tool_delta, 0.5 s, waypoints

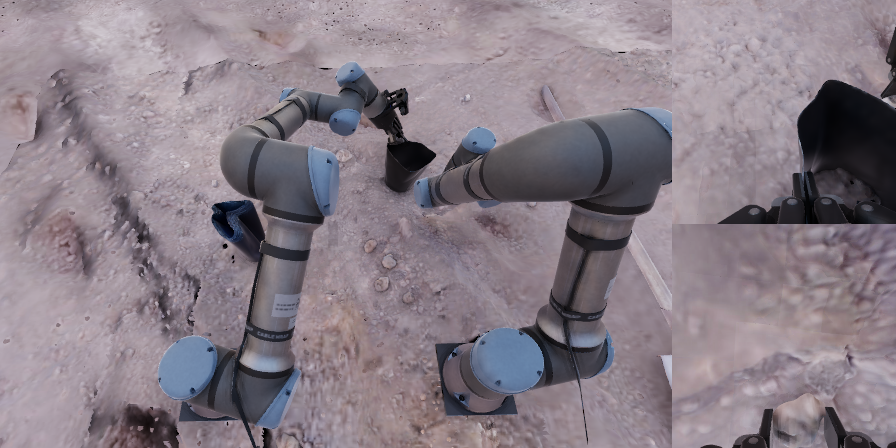R 316 1011 701, -10 99 12, -99 -8 -14, 38. L 201 909 853, 59 81 -5, -7 -2 -100, 5. Camera 1046, -2 86 52, 100 2 0

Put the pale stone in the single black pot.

R427531330484499494462 L500500500500500500495
